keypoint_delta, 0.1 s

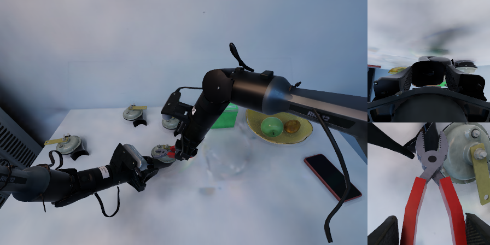R -20 383 276, -38 92 3, 25 7 97, 46. L -126 478 280, 64 55 54, -66 4 75, 53. Camera 548, -3 72 70, 100 4 0

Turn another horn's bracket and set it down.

R500500500501500504498500496 L500500500527498469473502531
